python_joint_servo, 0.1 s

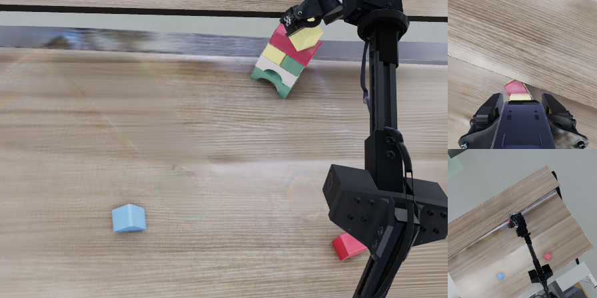R joints -13 36 -38 10 77 -34, 472 -76 156, 28 8 -96, 35 -94 3, 50. Camera 10 249 779, 40 -26 -88, -13 -96 23
arm.servo_j([-0.218, 0.621, -0.664, 0.167, 1.347, -0.601])
arm.gripper.move(0.050)

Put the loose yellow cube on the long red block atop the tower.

arm.servo_j([-0.242, 0.602, -0.745, 0.170, 1.483, -0.605])
arm.gripper.move(0.051)
